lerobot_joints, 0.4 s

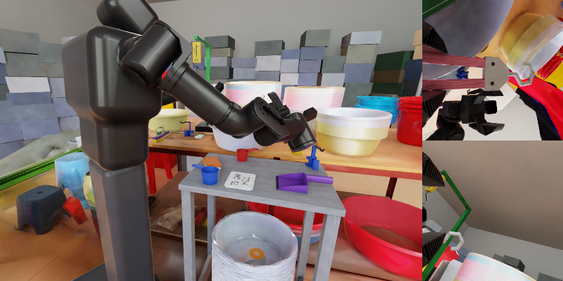R joints -50 -28 22 -44 -87 45 68, 631 -197 278, 41 73 55, 62 22 -75, 61. L joints -56 27 -41 -79 86 50 -10, 588 -48 204, 33 -90 -28, -63 -43 65, 50. Camera -275 -706 360, 68 68 -28, 71 -71 0
{"right_j1.pos": -49.9, "right_j2.pos": -27.5, "right_j3.pos": 21.6, "right_j4.pos": -44.0, "right_j5.pos": -87.2, "right_j6.pos": 44.8, "right_j7.pos": 68.4, "right_grip.pos": 64, "left_j1.pos": -55.5, "left_j2.pos": 26.7, "left_j3.pos": -41.3, "left_j4.pos": -79.4, "left_j5.pos": 86.2, "left_j6.pos": 50.1, "left_j7.pos": -10.4, "left_grip.pos": 53}

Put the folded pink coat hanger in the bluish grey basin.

{"right_j1.pos": -49.9, "right_j2.pos": -27.5, "right_j3.pos": 21.6, "right_j4.pos": -44.0, "right_j5.pos": -87.2, "right_j6.pos": 44.8, "right_j7.pos": 68.4, "right_grip.pos": 64, "left_j1.pos": -53.2, "left_j2.pos": 31.8, "left_j3.pos": -44.1, "left_j4.pos": -84.3, "left_j5.pos": 82.8, "left_j6.pos": 43.1, "left_j7.pos": 2.1, "left_grip.pos": 10}
